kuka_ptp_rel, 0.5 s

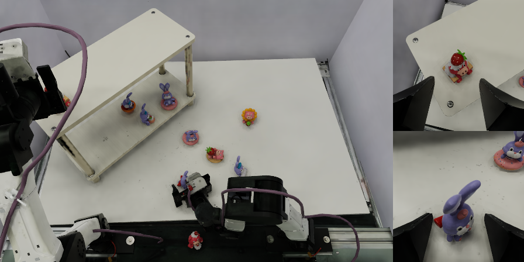R joints 81 123 29 82 50 8, 189 52 17, 86 49 -11, 49 -87 1, 72. L joints 14 66 112 -71 1 0, 239 358 434, 88 20 -43, 22 -97 0, 64. Camera -165 9 952, 51 0 -86, -1 -100 0

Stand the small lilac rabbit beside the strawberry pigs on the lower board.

R: PTP_REL {A1 0.09, A2 0.19, A3 0.10, A4 -0.04, A5 0.20, A6 -0.25}
R: GRIP(73.4)
